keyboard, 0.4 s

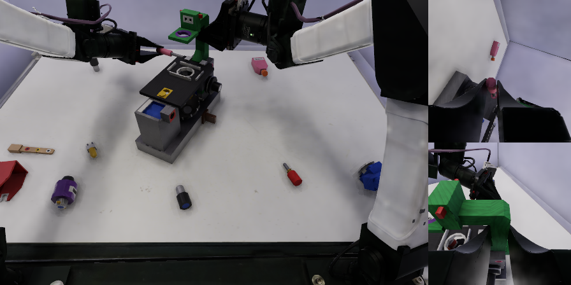R -15 283 585, -90 0 43, 43 2 90, 24. L -150 364 643, 60 38 70, 17 -92 35, 15. Camera 483, 2 76 65, 100 -3 0

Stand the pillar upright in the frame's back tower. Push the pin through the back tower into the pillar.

R> x24 L> d7 s3 x15
